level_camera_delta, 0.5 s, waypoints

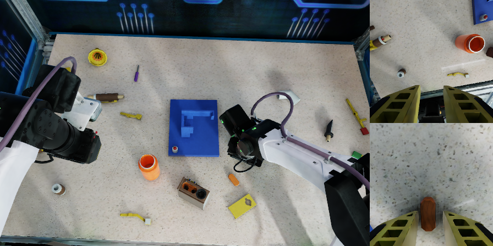R 180 813 285, 10 97 23, 91 0 -40, 27. L -216 590 213, 5 99 15, 97 -1 -25, 26. Camera 826, 1 90 43, 100 -1 0

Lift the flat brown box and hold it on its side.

R494455492501500501501 L500500500500500500499
